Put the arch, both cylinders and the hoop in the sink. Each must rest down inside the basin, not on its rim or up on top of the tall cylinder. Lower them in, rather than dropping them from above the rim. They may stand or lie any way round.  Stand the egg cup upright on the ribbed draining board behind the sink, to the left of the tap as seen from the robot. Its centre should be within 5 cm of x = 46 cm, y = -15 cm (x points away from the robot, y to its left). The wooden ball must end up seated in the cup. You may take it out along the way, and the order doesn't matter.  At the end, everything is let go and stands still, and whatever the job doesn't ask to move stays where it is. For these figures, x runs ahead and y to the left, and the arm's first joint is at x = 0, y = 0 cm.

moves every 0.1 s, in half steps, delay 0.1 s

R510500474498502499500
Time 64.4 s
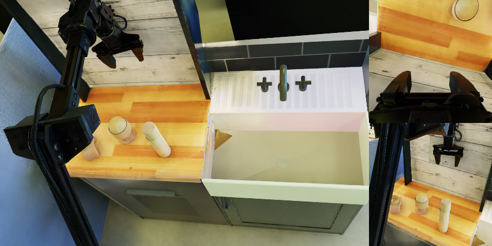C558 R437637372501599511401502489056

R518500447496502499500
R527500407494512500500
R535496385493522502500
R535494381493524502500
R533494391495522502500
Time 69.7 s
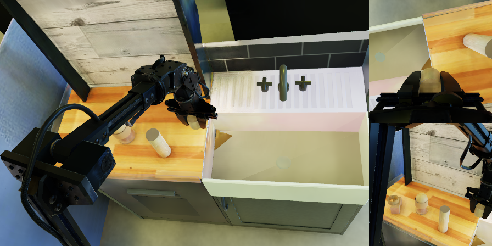C558 R474652338499600501406499534028

R613600496497530501490
R593620493497522501490
R566636489497514503490
R547644490497508503490
R526634488495506502490
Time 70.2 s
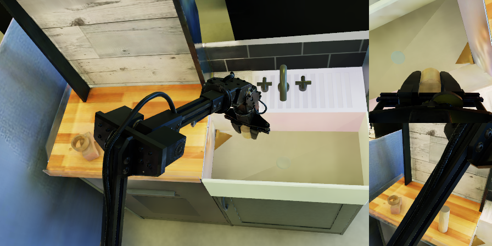C558 R496675339501600502413499550028

R511620487495504502490
R504584489
R502556490
R503534493
R504520495
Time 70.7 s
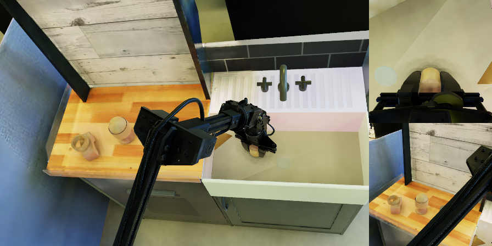C558 R498696338499600500414499551028

R504512495
R503508497
R504508495500500500514
R505506498502500501514
R503504497500502500512
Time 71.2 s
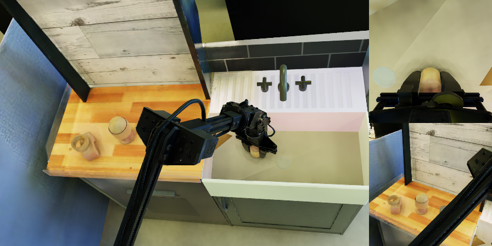C558 R498697338499600500414499551034

R501504496
hold
hold
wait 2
R498466499
R499434497
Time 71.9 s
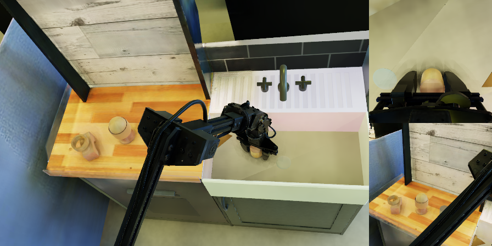C558 R499697338499600500414499551041

R476396501503496499500
R453372506
R426368502503488499515
R409370504503478499515
R390380503501470498509
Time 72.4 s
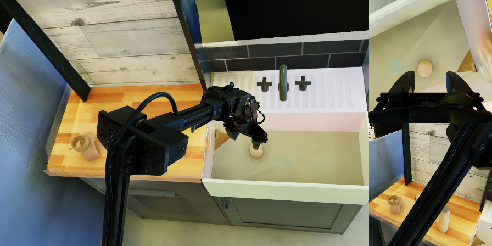C558 R491674336499600501413499549051

R382388502503466499500
R377394498503462499500
R374398495503460499500
R377414496503464499500
R382430495503470499500
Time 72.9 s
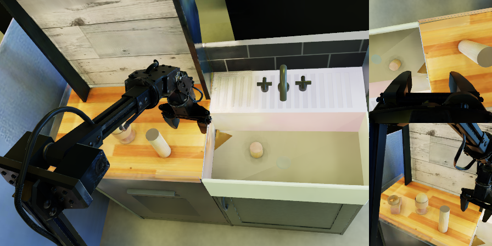C558 R465649336499600501403498526055

R401470494500476500500
R420500495500482500500
R447540493498490499500
R468566494500494500500
R484550492
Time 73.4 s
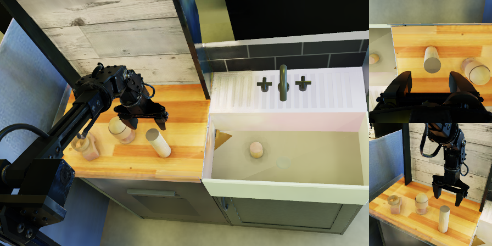C558 R448647336499600504401498513055

R492524488493498502500
R494506493
R495500496
R496500494
R497500497
R497502497
R497502497
R497502497
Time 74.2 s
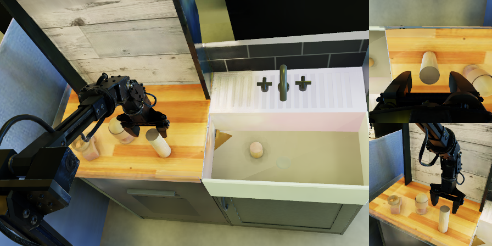C558 R447652335499600501401498512055

hold
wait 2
R500518500
R500536500
R500540500
R499540497
